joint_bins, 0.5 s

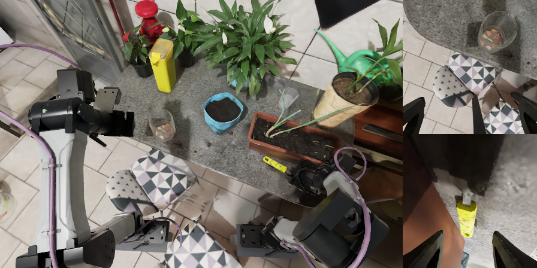R joints -43 82 37 -33 -27 76, 233 -341 61, 45 21 -87, -83 46 -31, 47. L joints 12 75 90 -79 6 11, 276 271 307, 45 -1 -90, -1 -100 1, 90. Camera -15 14 832, 46 1 -89, 4 -100 1

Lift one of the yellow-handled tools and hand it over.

139 138 121 151 135 144 132 128 128 128 128 128 128 255
